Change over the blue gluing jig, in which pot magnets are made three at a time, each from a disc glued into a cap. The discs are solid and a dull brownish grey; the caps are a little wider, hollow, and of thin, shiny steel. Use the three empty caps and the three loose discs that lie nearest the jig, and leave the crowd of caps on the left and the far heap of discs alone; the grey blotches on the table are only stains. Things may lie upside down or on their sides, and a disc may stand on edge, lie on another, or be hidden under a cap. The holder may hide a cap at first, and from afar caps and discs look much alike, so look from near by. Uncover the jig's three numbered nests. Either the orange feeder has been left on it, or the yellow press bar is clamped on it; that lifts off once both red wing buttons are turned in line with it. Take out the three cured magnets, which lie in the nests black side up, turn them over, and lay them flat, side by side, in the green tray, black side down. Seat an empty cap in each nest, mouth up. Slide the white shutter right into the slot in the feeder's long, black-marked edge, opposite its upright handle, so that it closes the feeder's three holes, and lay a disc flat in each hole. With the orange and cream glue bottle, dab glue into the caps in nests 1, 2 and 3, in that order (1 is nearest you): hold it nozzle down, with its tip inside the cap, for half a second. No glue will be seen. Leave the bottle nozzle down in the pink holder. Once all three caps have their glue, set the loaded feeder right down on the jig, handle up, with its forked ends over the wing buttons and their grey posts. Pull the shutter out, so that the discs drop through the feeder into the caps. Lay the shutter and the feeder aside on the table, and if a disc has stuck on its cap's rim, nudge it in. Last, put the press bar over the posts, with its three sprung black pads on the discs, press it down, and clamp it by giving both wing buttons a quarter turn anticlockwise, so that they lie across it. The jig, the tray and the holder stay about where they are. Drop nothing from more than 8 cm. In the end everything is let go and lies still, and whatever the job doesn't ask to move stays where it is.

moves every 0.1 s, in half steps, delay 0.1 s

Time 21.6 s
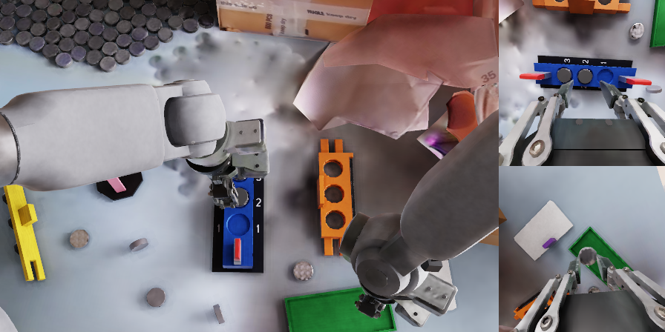C570 R551739271514599492450500413033e576585308 L492730320518598500502499400052e423595283

R501528496 L495500503
R502512500e513520507
Re520510503
hold
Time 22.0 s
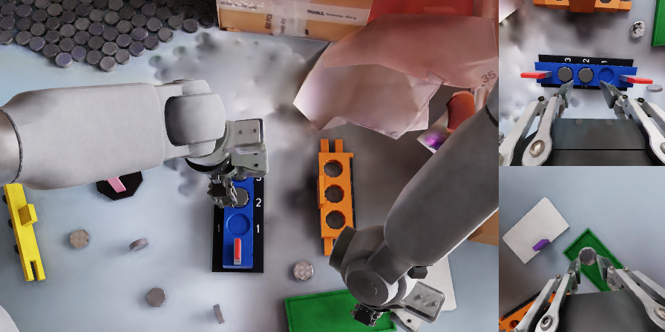C570 R551743270516598492452501412033e572592312 L491730321518598500502500400052e424594283

hold
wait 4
R496510501 L502516499
R493520502 L505534497
R494522501e513536513 L505542495
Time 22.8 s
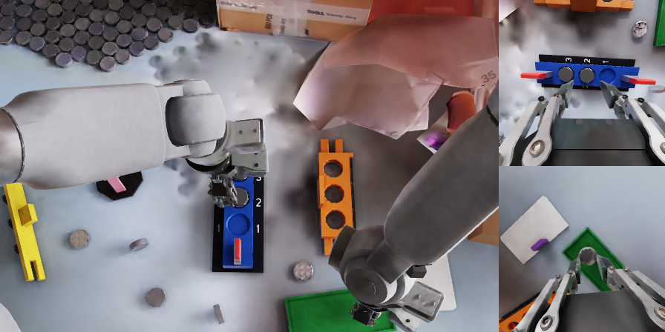C570 R550745270516598492452500412033e573595313 L492733321518598500502500400052e424596284

R498520500e522536511 L507540498
R497516495 L506532499
R499514498 L504526499
R498508500 L500514500
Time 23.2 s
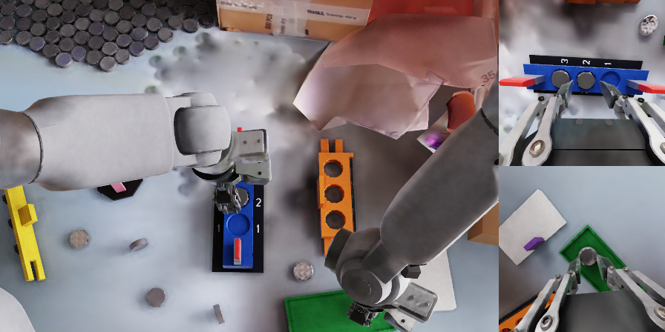C570 R550748270516598492452500412033e575599315 L493739320518598500502500400052e426600286

Re510508500 L500504500
Re510504500
hold
hold
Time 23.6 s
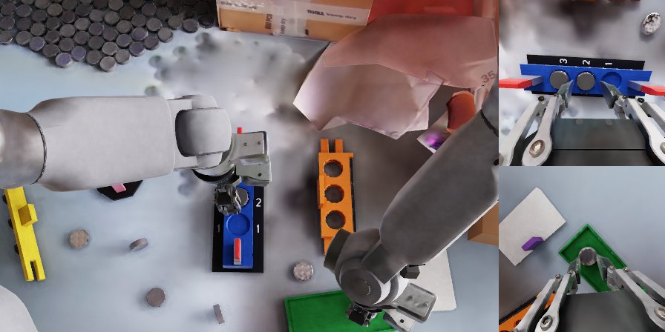C570 R550749270516598492452500412033e576601316 L493740320518598500502499400052e426601287

hold
R500500500500498502514 L500500502500500502460
R500500500500498502514 L500500502500500502460
R502498499500500500512 L500500500500500500460
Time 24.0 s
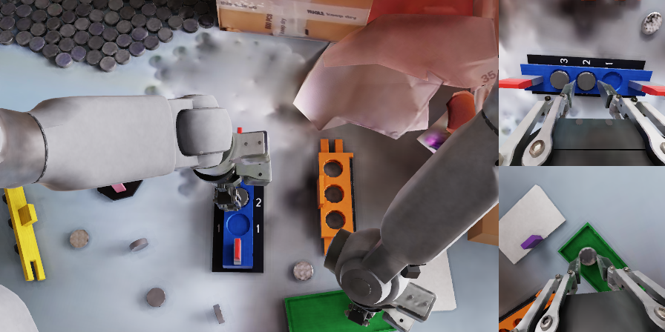C570 R549749270515599492453500412041e576601315 L493740321517599500502500400033e426601287

R502498499500500500505 L500500500500500500469
L500500500500500500469
L500500498500500500469
hold
R500476502
R495452503
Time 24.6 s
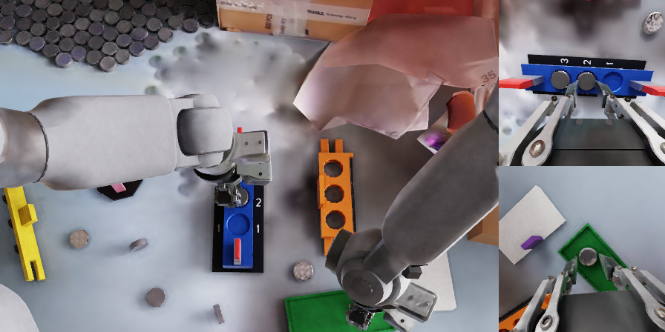C570 R550748270515598492453500412046e580598313 L493740321517599500502500400033e426600287

R478436513496498517500 L500476498
R466428521489494536500 L500452498
R471428528486494548500 L511436488512502484490
R468430531483494553500 L519434472524504469490
